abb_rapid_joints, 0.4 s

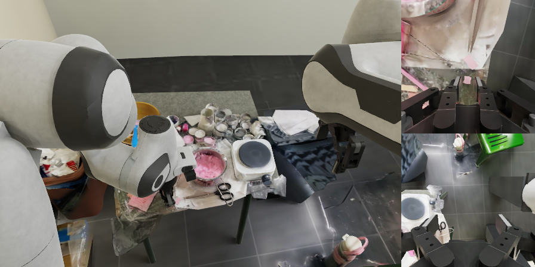R joints 1 -40 0 -154 -1 112 44, 323 -246 344, -4 -2 -100, -100 -3 4, 85. L joints -9 24 -6 -146 15 169 0, 419 117 28, 0 1 -100, -96 -27 0, 22. Camera -61 41 870, 65 -4 -76, -7 -100 -1
T_ROB_R: MoveAbsJ [0.8,-39.6,0.5,-154.2,-0.7,112.2,44.4], vmax, fine, tool0;
T_ROB_R: g_MoveTo 85.0;
T_ROB_L: MoveAbsJ [-8.7,24.2,-6.0,-145.6,15.1,169.2,-0.1], vmax, fine, tool0;
T_ROB_L: g_MoveTo 21.5;

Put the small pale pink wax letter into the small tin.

T_ROB_L: MoveAbsJ [-9.0,26.6,-5.4,-144.4,15.8,170.4,0.6], vmax, fine, tool0;
T_ROB_L: g_MoveTo 21.6;
